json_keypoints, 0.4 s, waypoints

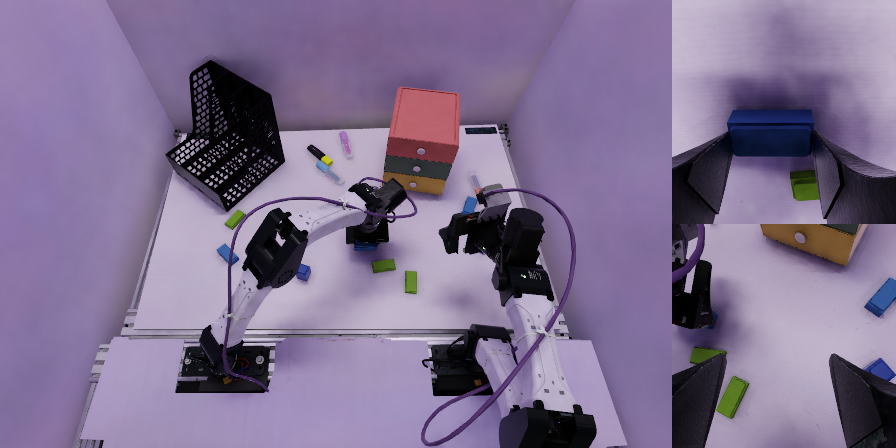R 265 -264 187, 86 33 -39, 30 -94 -13, 82. L 319 -53 22, 33 2 -94, 2 -100 -1, 62. Camera -185 8 952, 52 2 -86, 0 -100 -2
{"right": {"points": [161.8, -303.7, 234.1, 249.2, -215.7, 193.7, 280.2, -312.3, 179.9]}, "left": {"points": [279.0, -55.1, 135.0, 319.5, -93.8, 21.3, 317.9, -12.3, 22.3]}}

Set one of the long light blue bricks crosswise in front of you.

{"right": {"points": [161.8, -303.7, 234.3, 249.3, -215.7, 193.8, 280.2, -312.3, 180.1]}, "left": {"points": [278.6, -55.3, 134.9, 319.0, -99.7, 20.8, 316.8, -5.4, 22.3]}}
